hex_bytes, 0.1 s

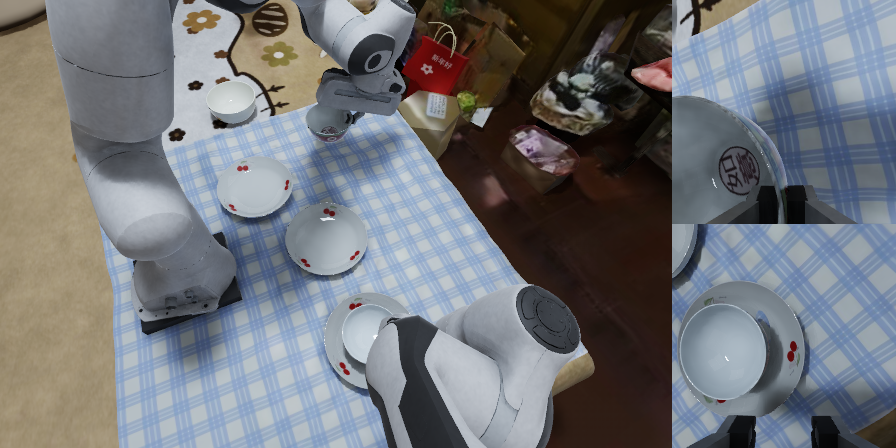R 151 627 116, -20 98 5, 93 21 -30, 31. L 35 651 689, -32 94 -10, 93 33 18, 5. Camera 774, 0 86 51, 100 0 0

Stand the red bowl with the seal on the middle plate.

7E88077DD8008008009C9800800800800800800FFF
